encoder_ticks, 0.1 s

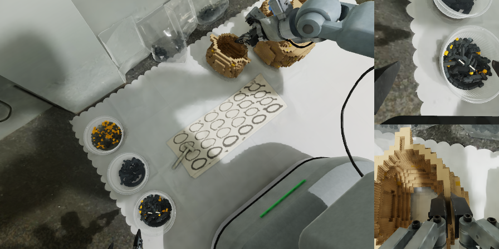R joints -56 52 2 82 41 -36 2, 519 -274 119, 56 16 -82, 27 -96 -1, 6. L joints 78 -5 34 -91 -88 -21 14, 201 425 122, 50 -33 -80, -14 -94 30, 101. Camera 244 164 790, 18 -13 -97, -60 -80 0
1410,2642,2067,2982,2515,1637,2067,6,2933,1992,2436,1014,1044,1804,2208,101

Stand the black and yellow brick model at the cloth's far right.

1420,2641,2052,2964,2515,1648,2070,0,2933,1992,2436,1014,1044,1804,2208,101
